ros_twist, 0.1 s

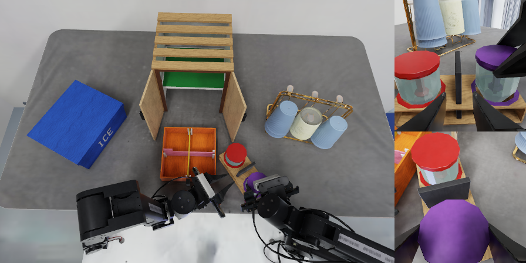R 163 -189 90, 68 20 -71, 30 -95 1, 66. L 177 -98 78, 53 -83 -18, -85 -53 -1, 27. Camera 1 1 855, 40 0 -92, 2 -100 1

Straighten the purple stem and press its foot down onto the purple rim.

right_twist: {linear: {x: 0.007, y: -0.001, z: -0.003}, angular: {x: 0.00, y: 0.00, z: 0.00}}
right_gripper: {position: 0.040}
left_twist: {linear: {x: 0.000, y: 0.000, z: 0.000}, angular: {x: 0.00, y: 0.00, z: 0.00}}
left_gripper: {position: 0.026}
